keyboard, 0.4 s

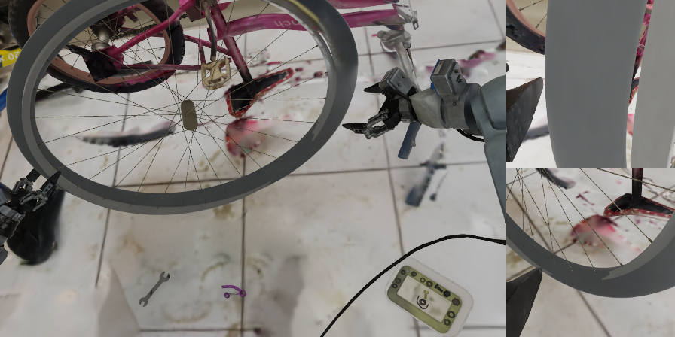R 103 707 466, -70 56 44, 54 1 84, 101. L -641 777 411, 55 1 84, 78 -36 -51, 90. Camera 1068, -14 89 43, 99 16 0

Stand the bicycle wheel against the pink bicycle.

R> a5 f4 s12 k1 q1 l2 L> x40
